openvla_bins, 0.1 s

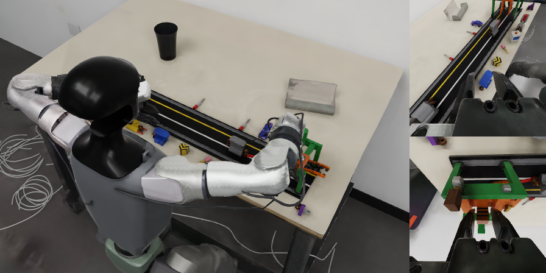R 227 40 1070, 28 30 91, -83 -40 39, 27. L -137 -56 1169, 77 36 53, 2 82 -58, 33. Camera 923, 0 -68 -73

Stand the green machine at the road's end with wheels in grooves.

122 121 123 131 126 134 79 127 125 129 131 120 139 97
